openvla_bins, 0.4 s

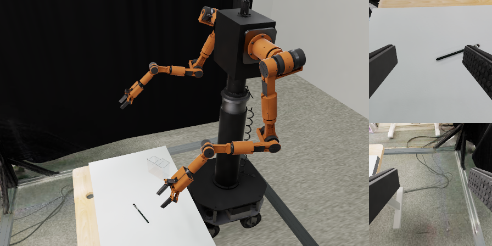R -420 -117 1925, -71 68 21, -29 -54 79, 73. L -113 358 1346, -68 71 20, -31 -52 80, 72. Base. Camera 1218, 0 -83 -56

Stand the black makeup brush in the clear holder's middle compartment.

128 128 128 128 128 128 255 128 128 128 128 128 128 254 143 123 128
